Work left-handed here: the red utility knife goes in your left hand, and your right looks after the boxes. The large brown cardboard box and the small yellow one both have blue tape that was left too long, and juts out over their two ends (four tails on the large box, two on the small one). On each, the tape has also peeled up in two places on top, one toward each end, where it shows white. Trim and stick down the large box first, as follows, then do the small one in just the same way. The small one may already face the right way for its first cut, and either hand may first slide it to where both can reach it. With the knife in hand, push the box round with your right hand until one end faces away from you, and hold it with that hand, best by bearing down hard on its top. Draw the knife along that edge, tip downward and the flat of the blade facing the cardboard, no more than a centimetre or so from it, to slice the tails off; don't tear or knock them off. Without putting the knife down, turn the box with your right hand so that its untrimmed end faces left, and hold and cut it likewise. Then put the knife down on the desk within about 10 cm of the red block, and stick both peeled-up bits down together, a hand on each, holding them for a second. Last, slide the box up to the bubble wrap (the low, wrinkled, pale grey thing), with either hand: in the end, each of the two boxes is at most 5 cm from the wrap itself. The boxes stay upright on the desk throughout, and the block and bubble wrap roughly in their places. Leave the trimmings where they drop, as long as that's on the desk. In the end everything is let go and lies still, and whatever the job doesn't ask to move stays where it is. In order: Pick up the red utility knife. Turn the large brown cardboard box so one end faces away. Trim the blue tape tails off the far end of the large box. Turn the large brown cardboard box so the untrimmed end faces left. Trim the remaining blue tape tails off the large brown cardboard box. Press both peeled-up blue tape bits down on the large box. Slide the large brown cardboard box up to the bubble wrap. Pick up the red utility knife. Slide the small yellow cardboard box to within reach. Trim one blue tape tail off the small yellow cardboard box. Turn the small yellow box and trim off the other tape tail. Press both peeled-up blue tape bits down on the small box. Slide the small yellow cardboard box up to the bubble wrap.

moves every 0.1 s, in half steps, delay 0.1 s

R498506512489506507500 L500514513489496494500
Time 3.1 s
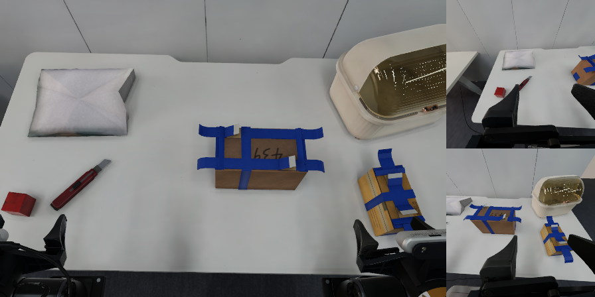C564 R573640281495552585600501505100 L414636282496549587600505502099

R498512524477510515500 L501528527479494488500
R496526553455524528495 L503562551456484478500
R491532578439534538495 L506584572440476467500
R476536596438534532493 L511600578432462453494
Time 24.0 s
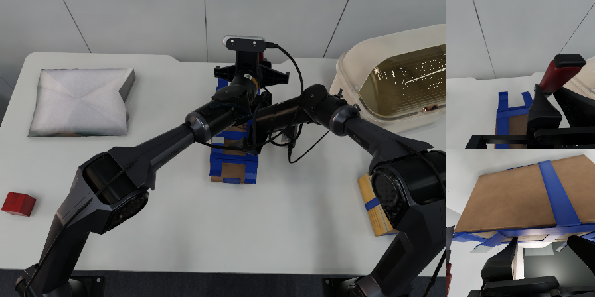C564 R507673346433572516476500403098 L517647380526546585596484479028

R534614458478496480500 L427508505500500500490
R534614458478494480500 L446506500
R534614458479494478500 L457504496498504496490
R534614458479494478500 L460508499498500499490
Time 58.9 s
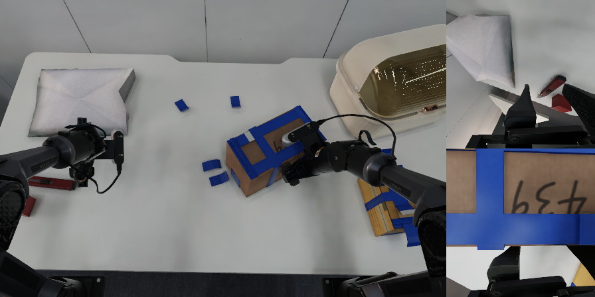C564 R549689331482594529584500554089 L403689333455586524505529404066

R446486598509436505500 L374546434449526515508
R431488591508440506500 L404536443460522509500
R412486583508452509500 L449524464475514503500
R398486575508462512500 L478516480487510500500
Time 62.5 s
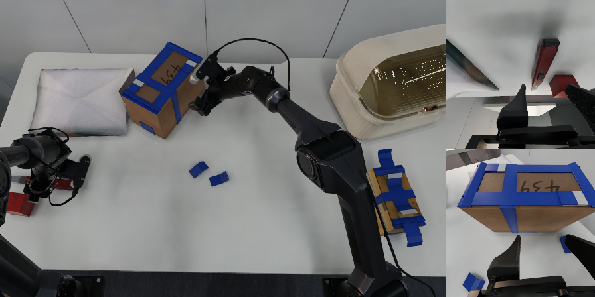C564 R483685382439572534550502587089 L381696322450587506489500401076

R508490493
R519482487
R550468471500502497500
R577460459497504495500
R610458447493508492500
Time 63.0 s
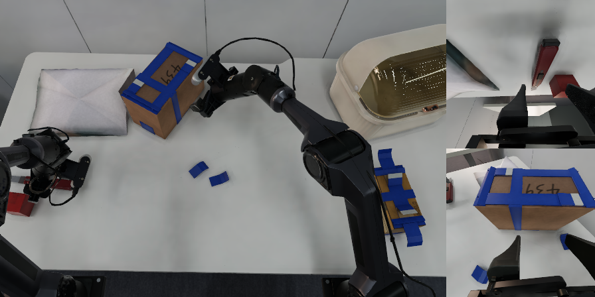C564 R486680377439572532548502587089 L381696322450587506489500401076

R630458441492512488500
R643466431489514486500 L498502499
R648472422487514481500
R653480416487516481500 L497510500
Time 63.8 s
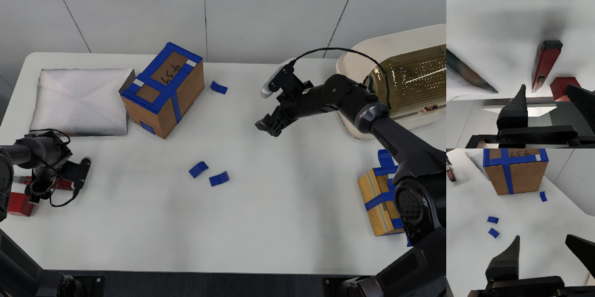C564 R531665353455583533562502578092 L380699321451587505489499401076

R657506408485532483500 L496542502
R657514408484536482500 L499536502
R655518407483538483500 L499530502
R656526405480544484500 L500522503
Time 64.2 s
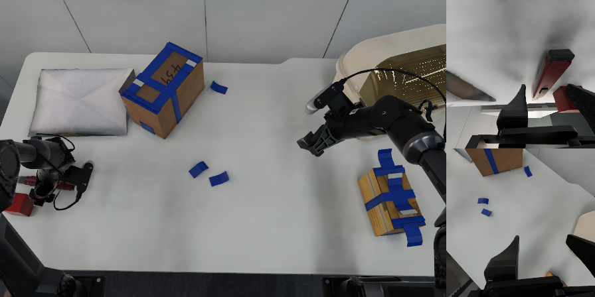C564 R557664339469589535576500566093 L380706321451587504488498401076

R656530405479548485500 L502518501
R655536404474552487505 L503512500
R653538403473554489505 L503508500
R646540405473552491500 L504508498
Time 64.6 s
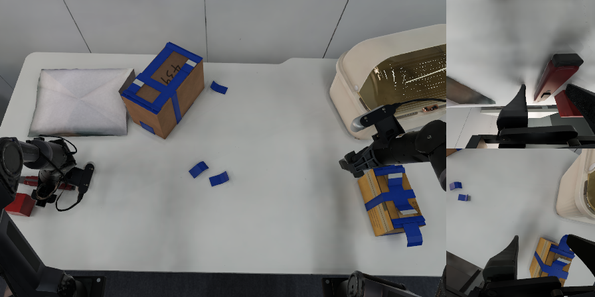C564 R583666324486594532591499542097 L379708322450587505489499401076

R639540407472550493500 L504508498
R606534426475540495500 L504508498
R576532441479530501500 L503508497
R542524464486518501500 L503506497
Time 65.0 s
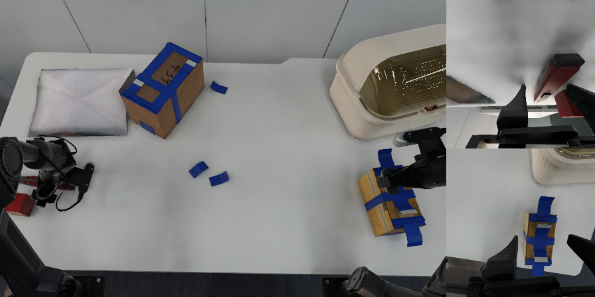C564 R604670312497597524599499517098 L379708322450587505489500401076

R521516481490510502500 L503508497
R508512491493504502500 L503508497
R505512491494502501500 L503506497
R505512491494502501500 L503506497
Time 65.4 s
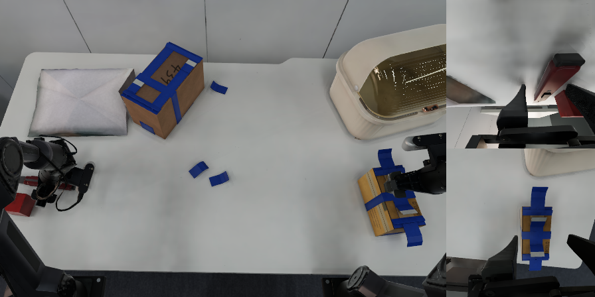C564 R607671309498598521599499512098 L379708322450586505489500401076

R503512493494502501500 L504506498
R503512493 L504506498
R501508496 L503506497
R500504497 L503506497
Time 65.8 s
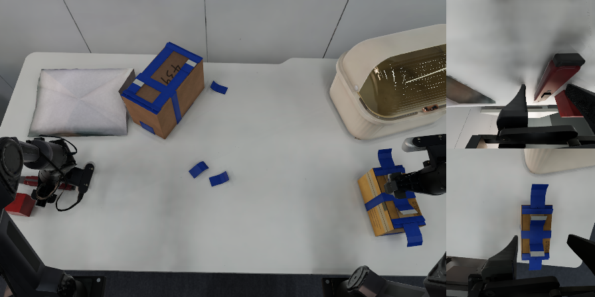C564 R608672309498598519599500512098 L379708322450586505489500401076

L503506497
L504506498
R500512497497500500500 L503506497498498499460
R499522494 L503506497498498499460
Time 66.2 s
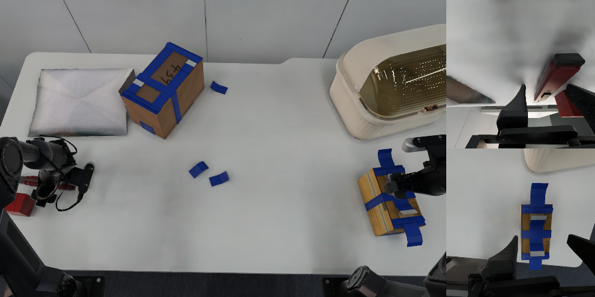C564 R608672308498598519599500511098 L379708322450586505489500401069

R499542492492500501500 L503506497498500499460
R502556494493500499500 L504506498500500497460
R504542498 L504506498500500497470
R504538501500500497500 L505506497500500497473
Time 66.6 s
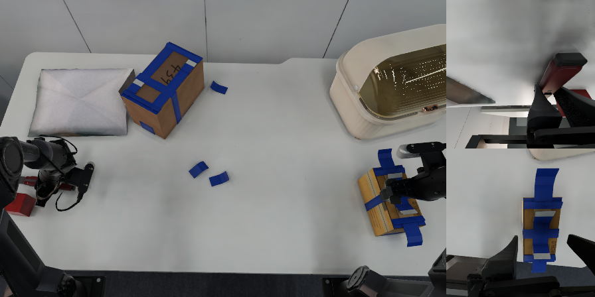C564 R607679306496599513599502511098 L379708322449586505489499401028

R503536505500498497500 L503506497498500499473
R503536505 L503504497498500499473
R503532505 L503504497
R502520507 L503504497
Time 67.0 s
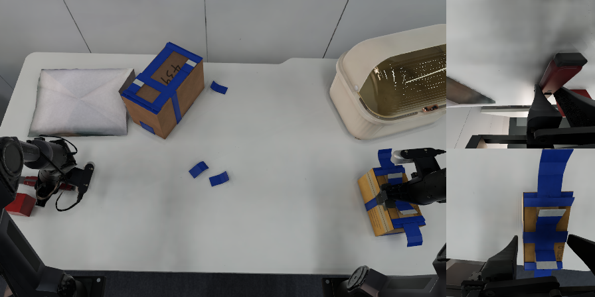C564 R608685305496599512599503510098 L379708322449586505489499401028

R502516507 L503504497
R502516507 L503504497
R499518507 L503504497
R499518507 L503504497
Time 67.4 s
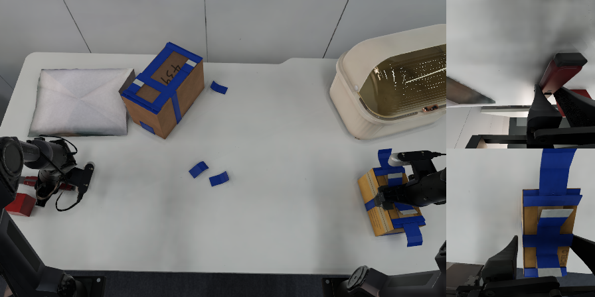C564 R608689305497599511600502510098 L379708322449586505489499401028

R499516507 L503504497
R499512507501498498492 L503504497
R499508507501498498492 L503504497
R499504507503498500483 L503504497
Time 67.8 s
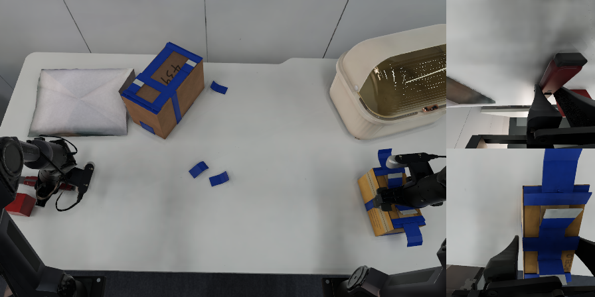C564 R608691305497599511599502510093 L379708322449586505489499401028

R498502509504498498487 L503504497
R499502507504498498494 L503504497
R499502507 L503504497
R499502507 L503504497
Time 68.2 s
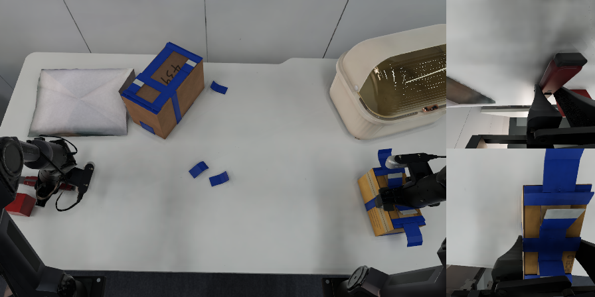C564 R608691305497599511599502510082 L379708322449586505489499401028

R499502507 L503504497
R499502507504498498488 L503504497
R499502507 L503504497
R499502507 L503504497
R499502507 L503504497
R499500507 L503504497
R499502507 L503504497
R499502507 L503504497
R499502507 L503504497
R499502507 L503504497
R499502507 L503504497
R499502507 L503504497
R499502507 L503504497
R499502507 L503504497
R499502507 L503504497
R499502507 L503504497
R499500507 L503504497
R499502507 L503504497
R499502507 L503504497
R488502508503500500490 L503492497
R477502510 L501480498
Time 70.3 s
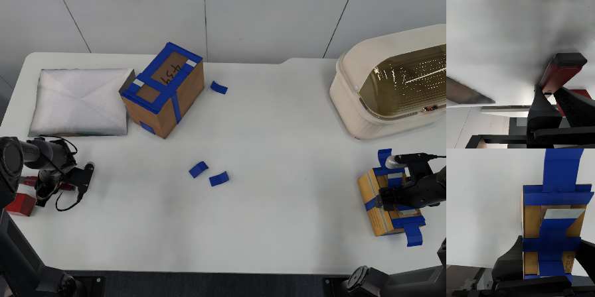C564 R608691305497599511599502510082 L379708322449586505489499401028

R446502518502502501490 L501454498
R420504523500504503490 L506428502504496498490
R394502533502506504490 L515410510514496501490
R380500537502508501490 L520402514520494504490
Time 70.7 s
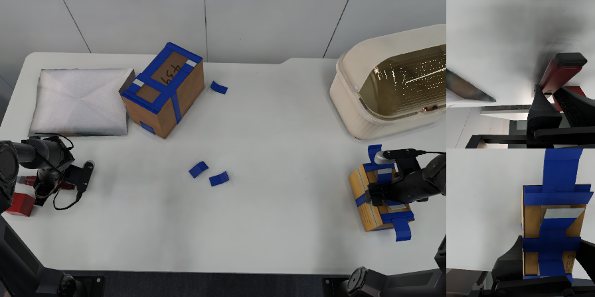C564 R600691309497599512600502510082 L381703321453588505489499401028

R369500541503508503490 L537406517530492501490
R367498544503510503490 L549410519536492501490
R365496546506510502490 L559414519541490497490
R364494550507510503490 L560416521546488494490
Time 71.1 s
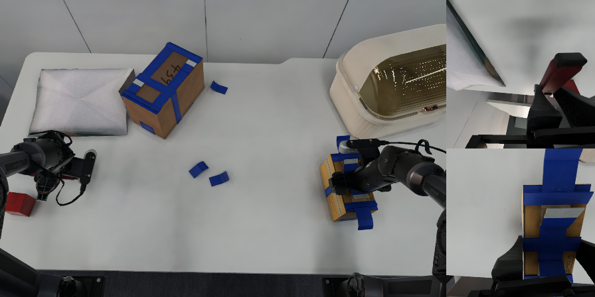C564 R579691315497599513600502507082 L388691324454587517491515401028

R361494555507510503490 L561416523547488489490
R361492557506510505490 L561416523547488487490
R358490555506510505490 L564416526547490484490
R357490549505510507490 L567418528546490481490
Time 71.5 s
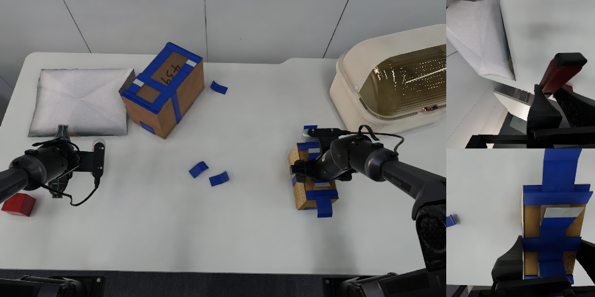C564 R557692323497599515600503503082 L399680327458584534499537407028

R358490545503508505490 L568418527547488477490
R358490545503508505490 L570418528547488474490
R364488541502508504490 L570420528544490471490
R368488540502508504490 L573420528542490470490
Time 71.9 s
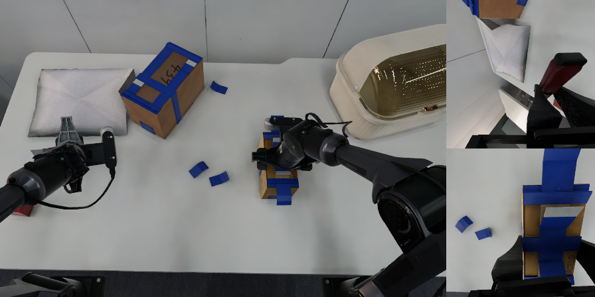C564 R534692330496599515600505499082 L411671331466579550511556418028

R385488533502506504490 L574420529540490466490
R402488529500506503490 L577416532541488461490
R436492515498504499490 L579414536538488459490
R462494505498504496490 L582414535537488458490
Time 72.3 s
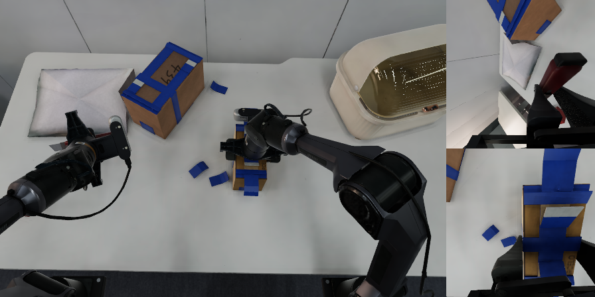C564 R516692336496599515600505495082 L422663334476575562526566430028

R487498497497502495514 L585418535534488455490
R502498491495500493509 L586420534532488454490
R503496493497500495514 L587422532529488451490
R502492494498500496508 L590426532526486449490
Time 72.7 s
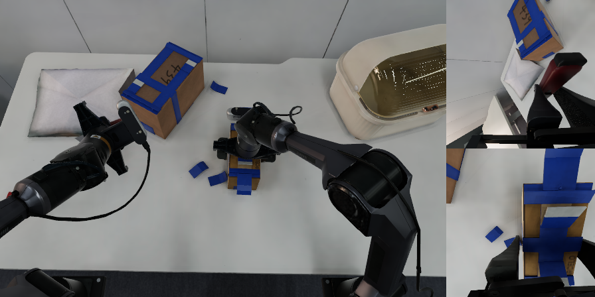C564 R514692336498599513600502494093 L436655338487570571546567442028

R500472497498500499505 L592434533520486450490
R497452500 L593438531517486450490
R497422500501502506500 L593442531516484449490
R497398497501508511500 L594444530514484447490
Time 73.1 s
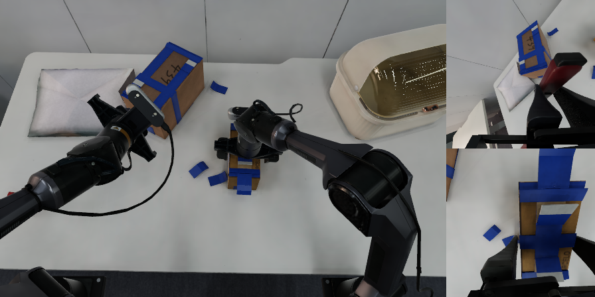C564 R515690335500599511600500492099 L450649343498566575567557452028

R503394493496530527494 L594448530512484448490
R510400488487550541494 L596450531509484448490
R518416484476576558490 L596452531507482447490
R522430476469592567493 L597454530507482447490
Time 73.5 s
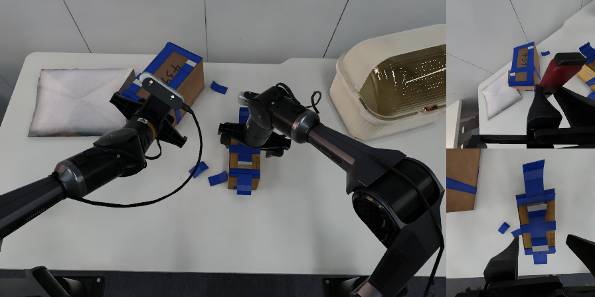C564 R516675334487599509596515475092 L465647347507563577584538461028

R523450472460602568489 L595456528506482445490
R517460475457604568492 L595458528504482447490
R517476483454606566489 L593458529504482447490
R517486485453606562492 L591458527503482448490
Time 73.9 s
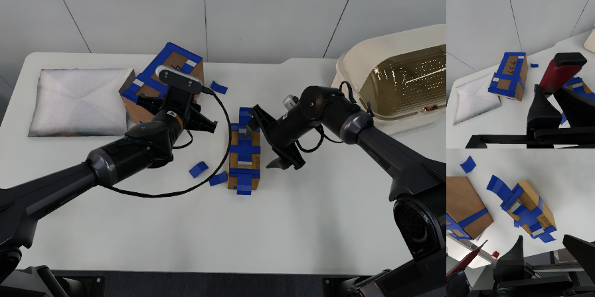C564 R521669329456590503556530423078 L480647351515561578595513472028

R517498488449602557489 L573458521504486457490
R518506491448598551492 L557458515505490465490
R513504497459576539494 L532458511505494478490
R510500500469558529500 L519456508507498485490
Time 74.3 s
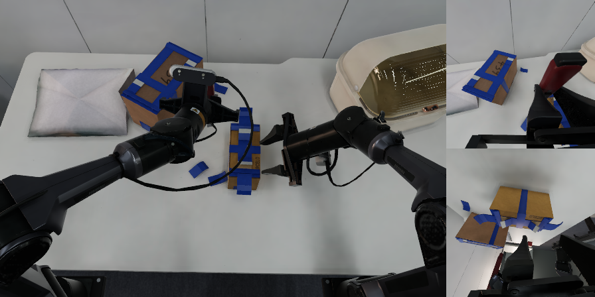C564 R524671325436576510497510401065 L490647354520559578598494480028

R505492504486532517500 L511456506508500491490
R501490506495516509500 L507458503508500493490
R498488506502508504500 L507458503508500493490
R499488504 L507460503508500493490
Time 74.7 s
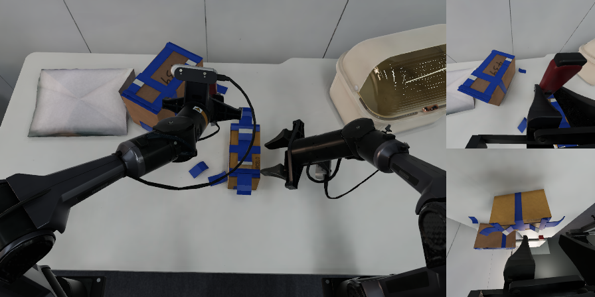C564 R525672325432572514478499402064 L492646355521559578598492480028

R499488504 L503466503507500495490
R499488504 L502474501505498497490
R500490503 L499480502
R499494502 L497486500
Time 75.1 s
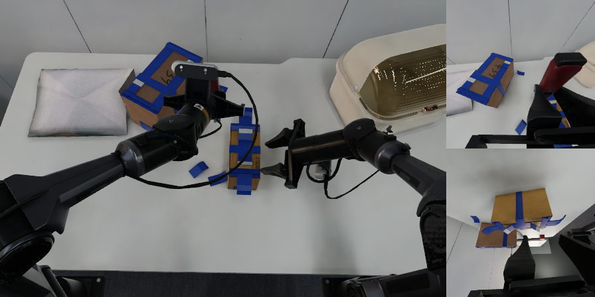C564 R525671325432571516477499403064 L493643355522557579597490480028

L494494501
L497498500
L497502500
hold
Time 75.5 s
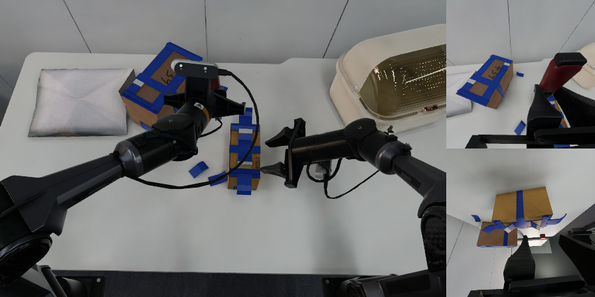C564 R525670326431571517476500403064 L493642355523556580597489480028

hold
hold
R492504504 L510504500
R484508507 L522504502
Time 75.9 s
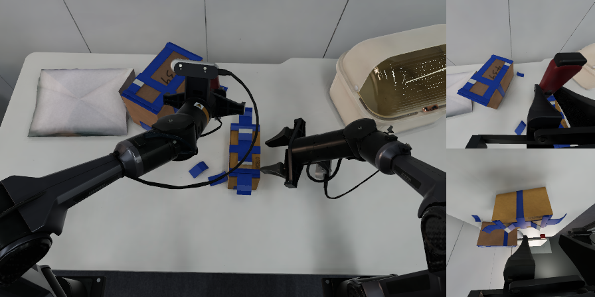C564 R525670326431571517476500403064 L493642355522556580597490480028

R473520514500498500500 L550508505
R462534518 L571516508
R468544518 L583524505
R476546514 L586528505
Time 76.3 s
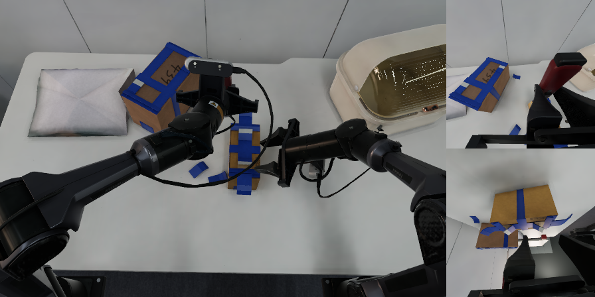C564 R521674327432571517475499403064 L501641356523554581597489480028

R486536511 L563524505
R492536504501496498500 L560524505
R496536499 L562522506
R498534496 L556520504
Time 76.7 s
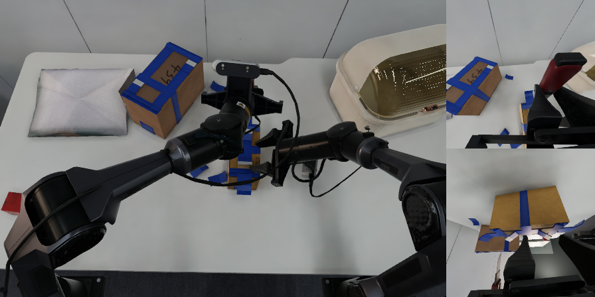C564 R519679329432571517475500403064 L513643357523554581597489480028

R502534494497496495500 L550522502
R505534494497498495500 L543522501
R505530494497498495500 L530520501
R509538492496498492500 L517518501
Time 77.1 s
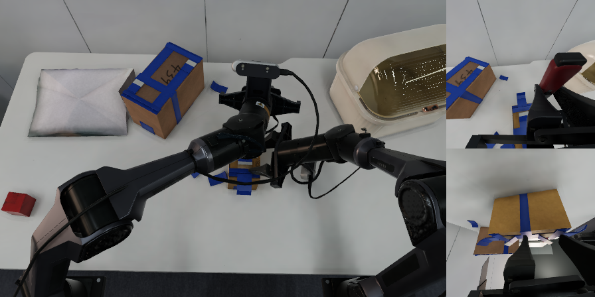C564 R519681329432571517475500403064 L522644358522554581597489481028

R513544490494498488500 L510516500
R514546489494498488500 L504514501
R516552490494498485500 L504512501
R519556489494498485500 L504514498
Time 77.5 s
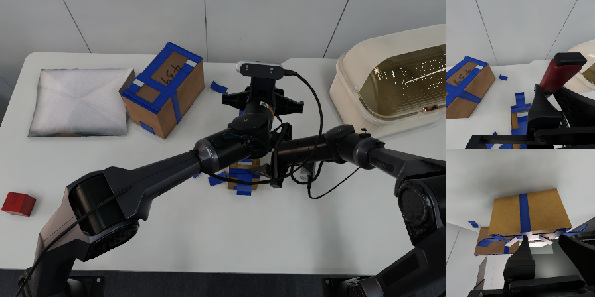C564 R519681329431571517475499403064 L523645358521555581598490481028

R520560488495498483500 L504514498
R520560488495498483500 L503512500
R523562488494498482500 L501508498
R524566486495498481500
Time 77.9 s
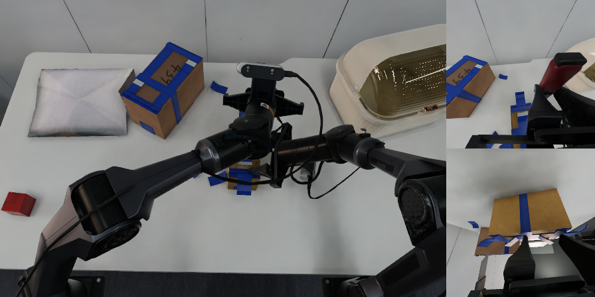C564 R519681329431571517474499403064 L523646358521556580598491481028

R524566486495498481500
R523564488495496481500
R524564489495496481500
R523564488495496481500
R523564488495496481500
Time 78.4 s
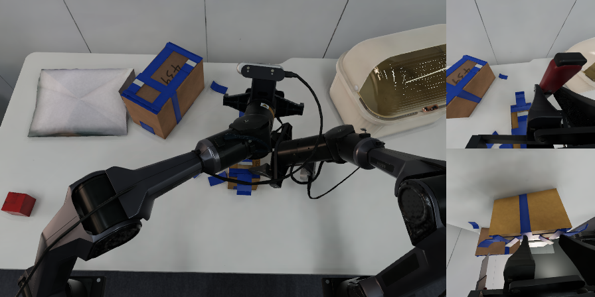C564 R519681329432571517473498404064 L523646358521556580598491481028

R523564488497496482500
R523564488497496482500
R524564486497494482500
R523562488495494481500 L501506506
R520562488495492481500 L500514510
R519560489494490482500 L500530516501500498490
R516556490493486484500 L501546524
